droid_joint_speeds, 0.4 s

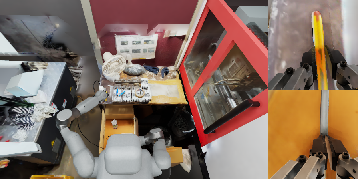R joints -19 81 -73 96 108 -18 71, 248 142 -228, 22 15 -96, 53 -85 -1, 8. L joints -28 -53 80 -75 -133 24 -42, 707 231 2, 51 4 -86, 9 -100 1, 14. Camera -83 -27 1283, 56 -3 -83, -2 -100 3

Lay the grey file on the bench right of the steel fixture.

[0.01, 0.00, 0.02, 0.03, 0.03, -0.01, 0.03, 1.00, -0.02, 0.01, -0.01, -0.02, -0.01, 0.01, -0.02, 1.00]
